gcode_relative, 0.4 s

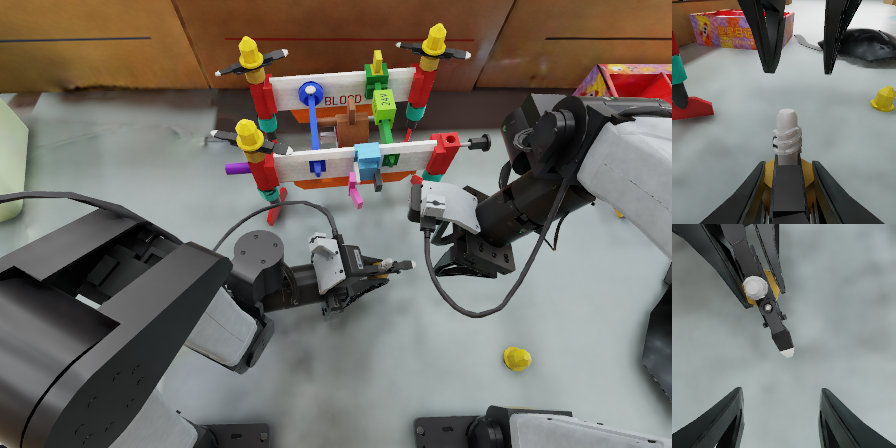R 239 -144 113, -7 43 -90, 97 -17 -16, 47. L 229 -58 71, 20 -96 -19, -98 -21 4, 28. Camera 80 6 553, 43 -1 -90, -3 -100 0

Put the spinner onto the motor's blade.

T1 G91 G1 X-14.0 Y-21.8 Z2.1 A-4.7 B4.0 C-15.1 S48.5
T2 G91 G1 X0.0 Y0.0 Z0.0 A0.0 B0.0 C0.0 S0.0
